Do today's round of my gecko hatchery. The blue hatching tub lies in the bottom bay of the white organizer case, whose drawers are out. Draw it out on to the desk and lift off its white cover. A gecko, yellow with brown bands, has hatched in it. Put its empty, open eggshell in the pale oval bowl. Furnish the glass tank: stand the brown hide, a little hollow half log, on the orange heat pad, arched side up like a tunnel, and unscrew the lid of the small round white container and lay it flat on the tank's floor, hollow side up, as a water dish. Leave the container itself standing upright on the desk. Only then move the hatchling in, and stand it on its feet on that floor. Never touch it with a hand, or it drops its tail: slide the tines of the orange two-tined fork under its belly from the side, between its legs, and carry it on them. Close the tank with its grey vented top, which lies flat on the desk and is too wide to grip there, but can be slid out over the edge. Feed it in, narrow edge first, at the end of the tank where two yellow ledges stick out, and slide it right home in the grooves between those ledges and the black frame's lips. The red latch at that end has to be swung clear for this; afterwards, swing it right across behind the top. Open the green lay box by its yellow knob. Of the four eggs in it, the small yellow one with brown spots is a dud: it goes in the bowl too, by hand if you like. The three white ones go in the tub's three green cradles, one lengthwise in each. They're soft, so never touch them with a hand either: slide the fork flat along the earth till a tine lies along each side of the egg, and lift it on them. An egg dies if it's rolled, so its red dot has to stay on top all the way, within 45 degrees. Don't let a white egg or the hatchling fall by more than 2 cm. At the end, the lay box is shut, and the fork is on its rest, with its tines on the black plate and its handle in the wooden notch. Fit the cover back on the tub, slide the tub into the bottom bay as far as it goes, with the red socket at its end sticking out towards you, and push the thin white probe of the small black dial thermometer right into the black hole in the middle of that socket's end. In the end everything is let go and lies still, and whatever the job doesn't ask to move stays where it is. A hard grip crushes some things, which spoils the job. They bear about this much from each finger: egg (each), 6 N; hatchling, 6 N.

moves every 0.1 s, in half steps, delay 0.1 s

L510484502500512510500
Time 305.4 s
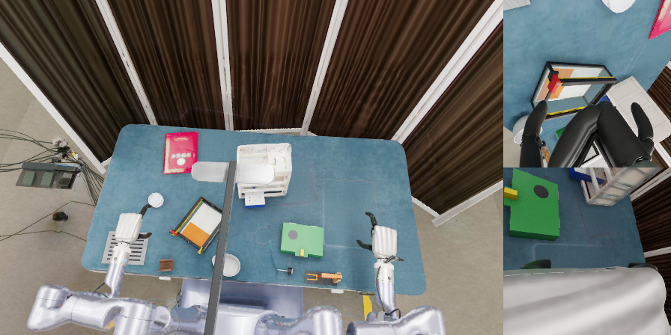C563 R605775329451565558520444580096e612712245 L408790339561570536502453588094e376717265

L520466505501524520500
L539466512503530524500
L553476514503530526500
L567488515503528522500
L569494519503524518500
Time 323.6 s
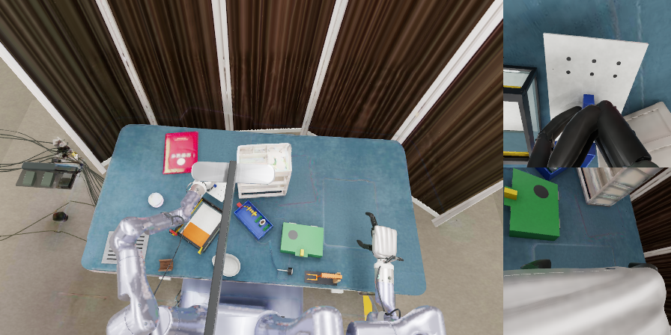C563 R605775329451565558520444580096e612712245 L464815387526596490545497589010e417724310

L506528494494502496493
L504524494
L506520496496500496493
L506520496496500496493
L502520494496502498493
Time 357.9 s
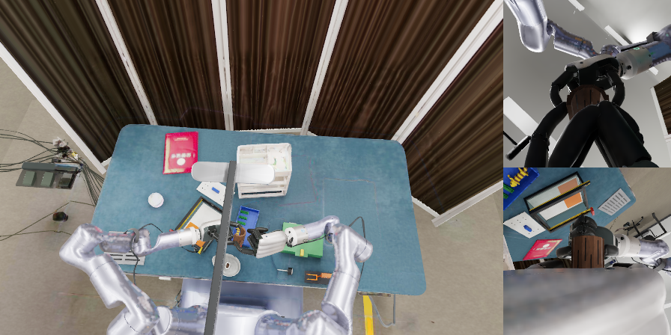C563 R499758316423555531441457431062e577720300 L493764316578445468559544568042e395707300

R488506505500498502500e498518496
R488508505
R488506505
R492504504500500500460
R496500502500500500460
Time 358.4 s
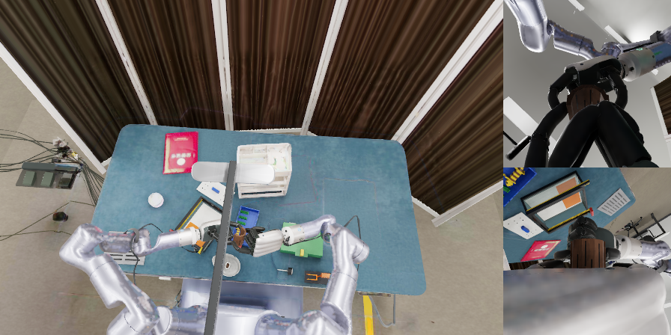C563 R496759317422555530442456431043e576723300 L493764316577445468559544568042e395707300

R498498500500500500462
R498498500500500500462
R498498500500500500462
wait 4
L500500500500500502522
L500500500500500502522
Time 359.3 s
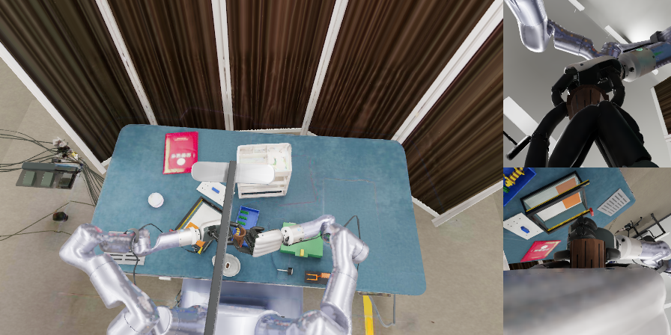C563 R496759317422555530442456431043e576723300 L493764316578445468559544568043e395707300

L500500500500500500516
L500500500500500500506
hold
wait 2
L482514507
L463526516
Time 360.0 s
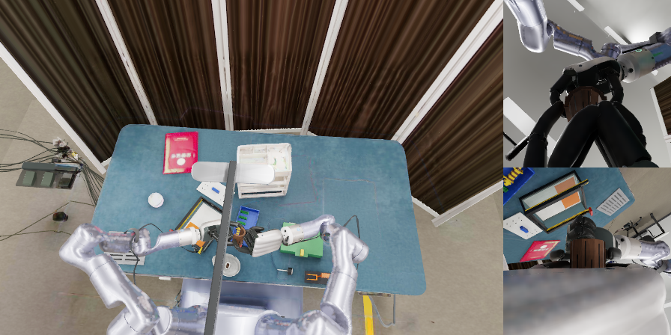C563 R496759317422555530442456431043e576723300 L492765317578445469559544568055e395707300

L457532516
L459530514
L472510509510496510500
L484490505521492521500
L476482509523488523500
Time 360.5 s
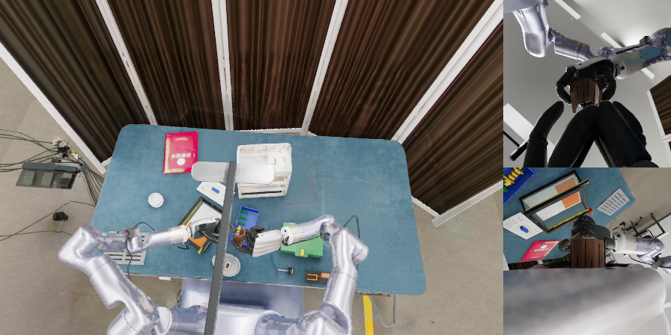C563 R496759317422555530442456431043e576723300 L484769319582454466554542573055e393706298

L465490512523488525500
L457498514521488525500
L451500516523488523500
L443506517523486523500
L439508517521486525500
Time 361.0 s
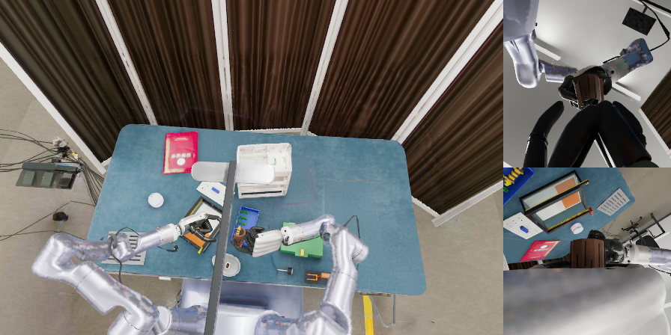C563 R496759317422555530442456431043e577721300 L473769322592482466538533586055e386694288

R498492502488508495490e526476493 L433508517521486525500
R494484502475514489490e540448490 L431508519523488523500
R488490509473518487490 L429510519523488523500
R482500511473518487490 L429508519523488521500
R488504507484510491490 L455502512513490511500
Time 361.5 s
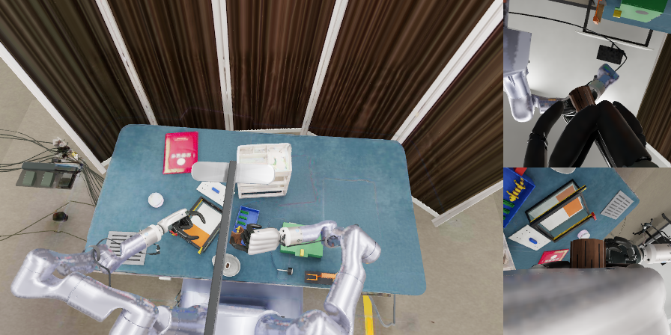C563 R493757318430566527431450447043e581715299 L456772327596510474523520595055e381689279

R482512509484510493490 L457502512513492513500
R472520511475514489490 L443504517521492519500
R478516507482510491490 L453504514515492513500
R476518509484512493490 L451504512513492513500
R467528514478514491490 L439506517519490519500
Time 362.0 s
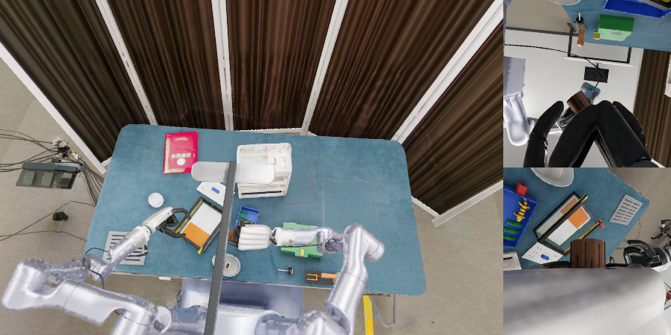C563 R488761321438575523423448463043e581711299 L445773329595526482516509598055e379687273

R472522509482510493490 L451504514515490513500
R468526509482510493490 L453502512515492513500
R459540512475514489490 L439504517523492521500
R468528507482510493490 L455504512515492511500e491510476
R468530507482510495490 L458504510513492511500
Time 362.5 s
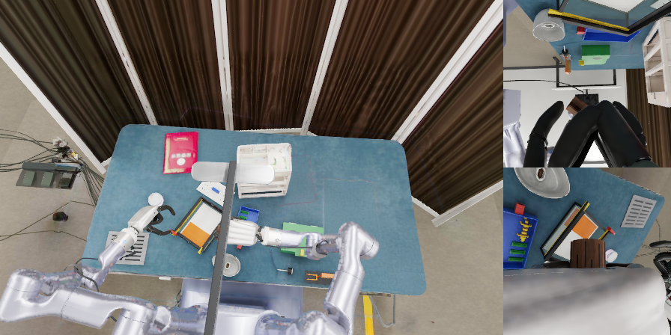C563 R481769324447583515416450481043e578712301 L431775333591542494508496600055e377688268

R457542514476514491490 L445506513521492521500
R466530506482508493490 L458502510515492511500
R468530507482510493490 L464502510512492509500
R459544512476514491490 L455504512521490519500
R466532506482508493490 L464504510515492513500
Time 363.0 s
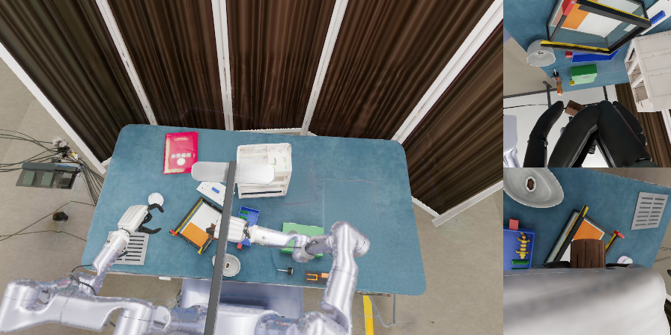C563 R472779328454589505411454501043e573715303 L419776336582557508505480598055e376692263

R466532508482510493490 L470504507515492511500
R457544514476516491490 L460504510521492519500
R466534506482510493490 L472504505512492509500
R468534507482510493490 L478508505515492511500
R459546514475514489490 L472510509523492521500
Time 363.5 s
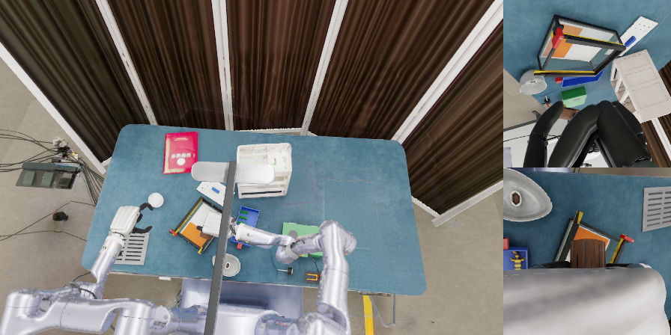C563 R464788332461592495409462517043e565719305 L412777338572566521503467594055e374700259

R468532501482508493490 L482508505515492511500
R468530501482508493490 L492510502515492511500
R462546510473514489490 L490516502521492519500
R456550508469516489490 L496512500514494509500
R462546504471516489490 L502504500
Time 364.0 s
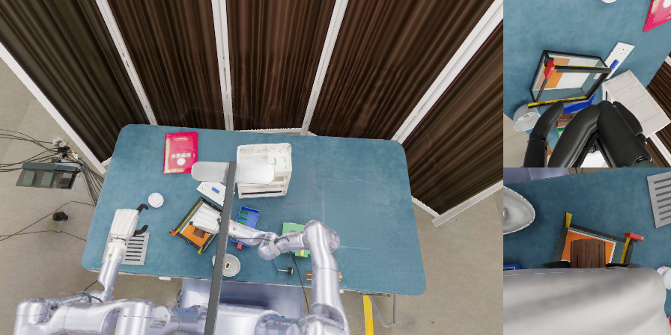C563 R456799335468592480410476536043e554722306 L408781339561571535503454589055e374710255

R476528499482510493490
R482524497484508495490
R482528501482510493490
R482526497482508493490
R486518495488506497490
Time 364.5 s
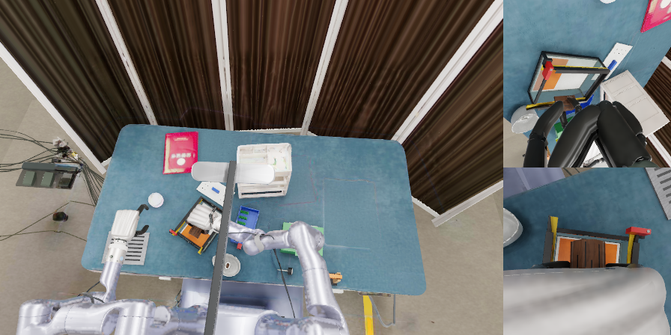C563 R451806337472590468412489547043e545723307 L408780339561571536502453588055e374712255

R490516494490506496490
R494516494488504497490
R496516494490504496490
R496514494490504494490
R494516492490504494490
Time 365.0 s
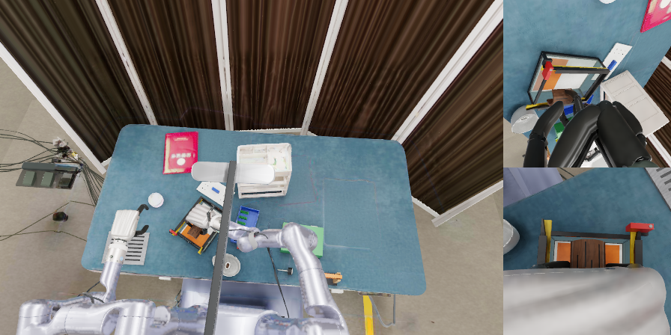C563 R450810337473588461415497552043e540723306 L408780339561571536502453588055e374712255

R494514496490506496490
R496512492494502498490
R496506494
R498502494
R498502496
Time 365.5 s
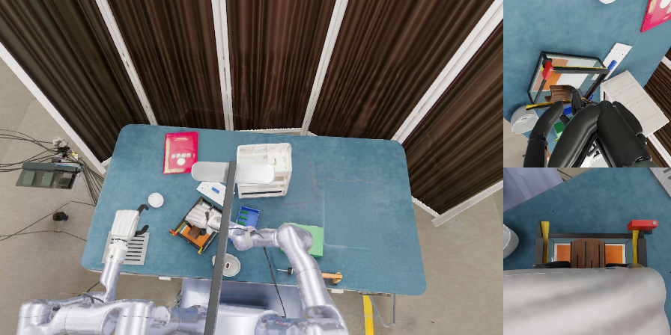C563 R450812337473587459416500554043e537723306 L408780339561571536502453588055e374712255

R498502496
R500502496
R500502496
R500500496
hold
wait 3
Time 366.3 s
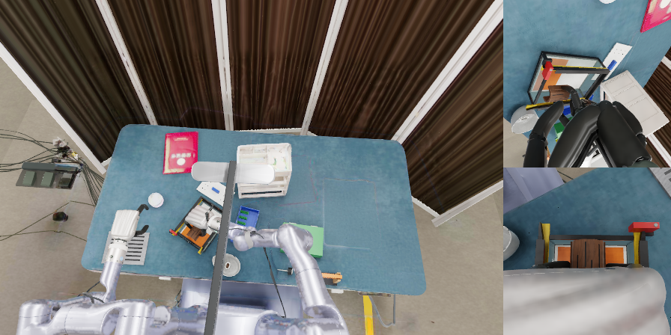C563 R450812336473587458416500554043e537724305 L408780339561571536502453588055e374711256

R498520502494500496490 L497508520486500505516
R498542502490500494490 L492516542472500511516
R500546496494498496490 L492526552476502511509
R502538492 L492540552482500509500
R502532496 L490552551484500507500
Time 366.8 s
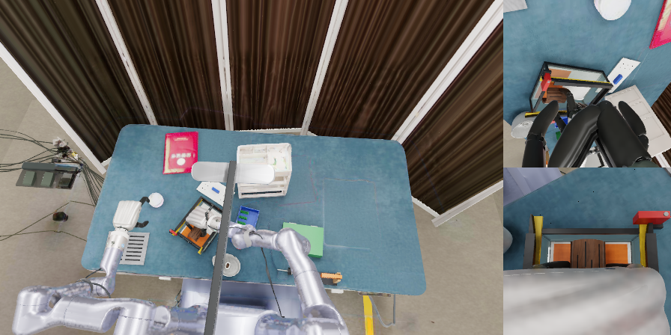C563 R449820337475586455416504554043e537731303 L405787348554580524504468595068e375707264

R502522498 L500534534490502502500
R502514498 L498534534490500504500
R500510500 L494544544488500505500
R500512498 L494548552486500505500
R500508496 L500534534490500504500
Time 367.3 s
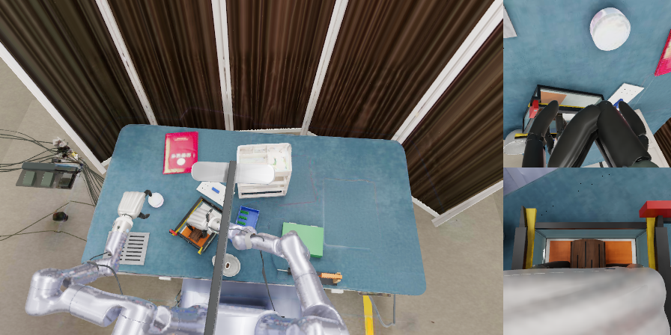C563 R449823337475586455416504554043e539738300 L403798359551585516505479598068e378710274

R502504498500500500516 L500532534488502505500
R502502500500500500516 L494544544484500505500
R502502500500500500512 L492548552484500507500
R500502498500500498505 L501534532488502505500
R500486498e489460519 L501540526484502507500
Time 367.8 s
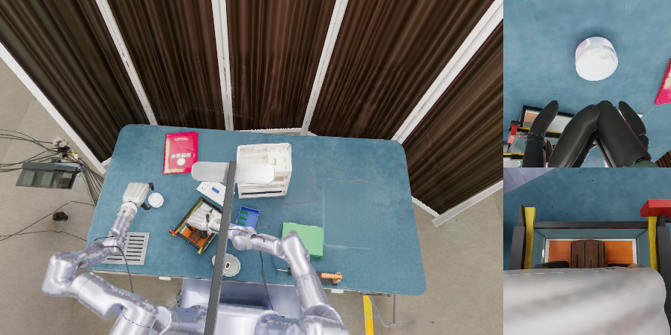C563 R449824336476586455416505554048e538737300 L401807369546588506506489599068e383714285

R498466502 L495550528480500509500
R502468508 L501542526482500507500
R502468504 L507522512490500502500
R500468502 L506506502
R500468506
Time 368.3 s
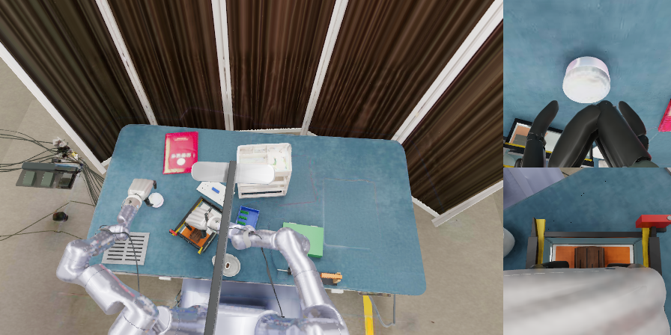C563 R449816336476586455416505553048e536727304 L400814374542591497506501600068e388716291

R502480504
R502484504
R502484502
R500484504
R500486504
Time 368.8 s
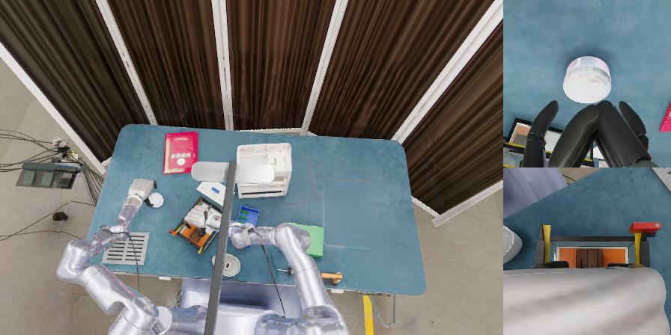C563 R449812336476586455416505553048e536721306 L400815374542591497506501600068e388716292

R502486504
R502484504
R502488504
R500494504
hold
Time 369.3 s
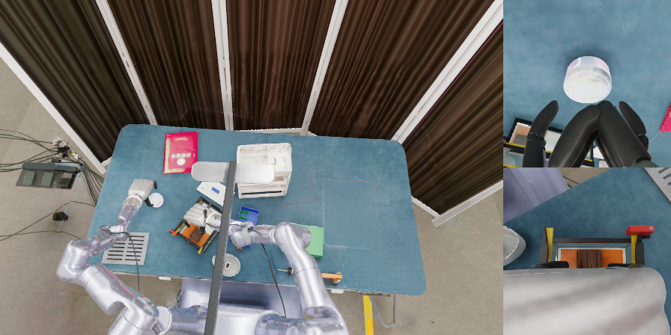C563 R449809336476586455416504553048e535718306 L400815374542591497506501600068e388717292

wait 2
L498520500
L498540500502498500500
L502542496
L504532496
L500516500500500500460
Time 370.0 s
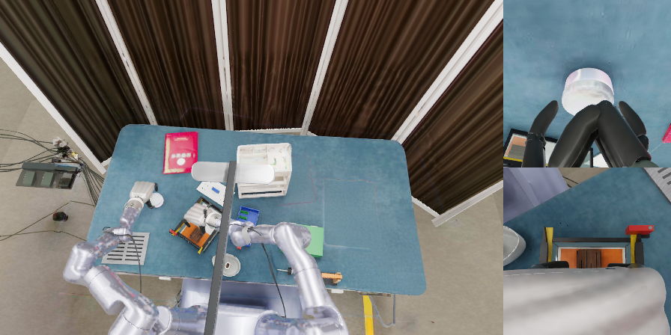C563 R449809337476586455416505554048e535717306 L400821374542591497505500600068e389722291

L500508500500500500460
L502502500500500498460
L502502498500500498460
L500502498500500500460
L500486500
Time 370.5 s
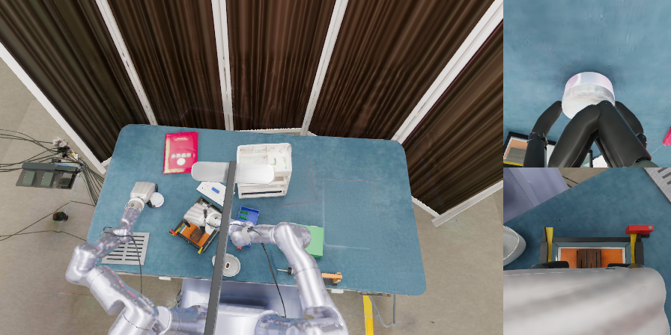C563 R449809337476586455416505554048e535717306 L400822374542591497506500600058e389722291

L502470500
L498460504
L496458506
L496472504
L498488504
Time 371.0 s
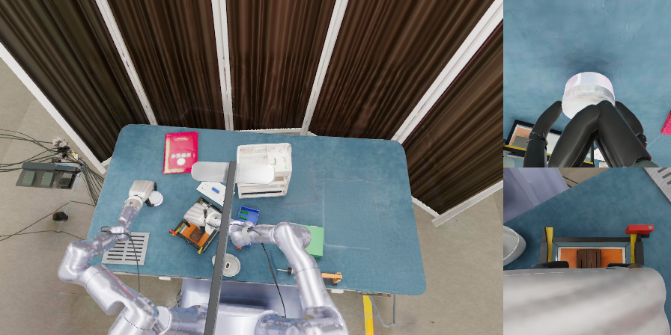C563 R449809337476586455416505554048e535717306 L400815373542591497505501600058e388717291

L498496502
L500496502
L500496504
L500496504
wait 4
R504492500490510506523 L508488498501504486490
R508484500481522513523 L516476493505506470490
R514482501477526517513 L517474481505508472490
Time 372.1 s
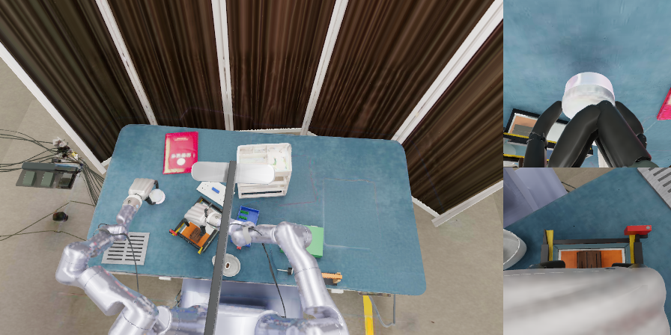C563 R450807337468581451420505560066e537717307 L404811374555584499507497600058e386716289

R516482499477526515505 L529476475505510474490
R520482499479524513500 L549474476507510472490
R520482501483520513500 L553476474505510476490
R518488501486516511500 L545482476503506482490
R518488501486514509500 L545482478503506482490
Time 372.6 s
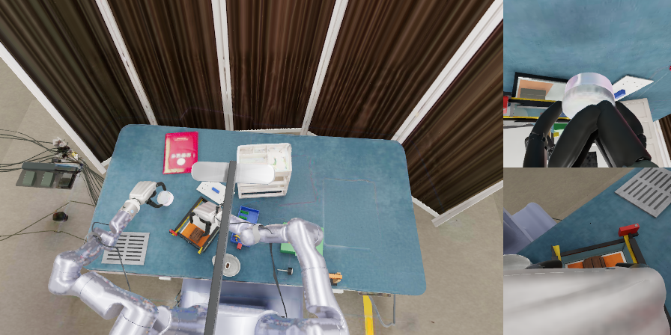C563 R454803337449568446432507573067e545715308 L415805368572569497513491599058e383717283

R520486499484516511500 L553478478503504476490
R522486499486518511500 L559478475505506478490
R522488499486516509500 L561476475503506478490
R524488501484516509500 L563476475503506476490
R526486501484518511500 L563474477505504476490
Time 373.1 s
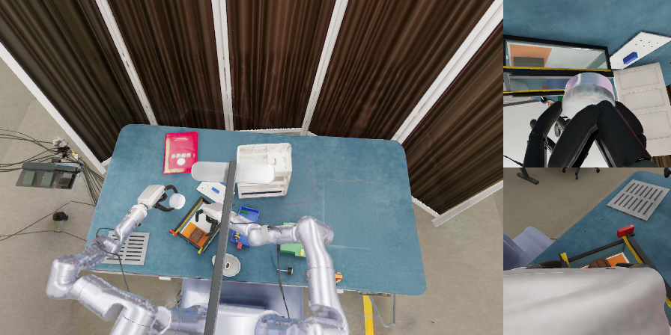C563 R459799336436555447443512581067e552714308 L430798362585552495515485598058e382718281

R516492497490510506500 L539486484503502486490
R516492499492510506500 L541486484501502486490
R522488497486514509500 L553478478503504480490
R528486499484516511500 L567474473503506476490
R518490501492510506500 L539486484501502486490
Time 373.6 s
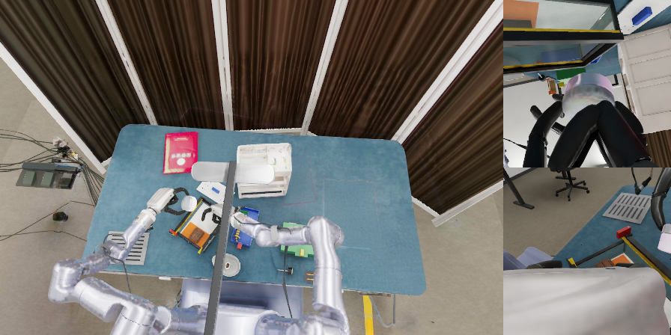C563 R465796336426544449452517586067e559714307 L443792357592538493516479597058e382721279

R518492499492510506500 L539486484501502486490
R522486497486514509500 L551478480503504480490
R530486501484518511500 L567474473503506476490
R518490501492510506500 L541486482501502486490
R518492499490510506500 L541486482501502484490
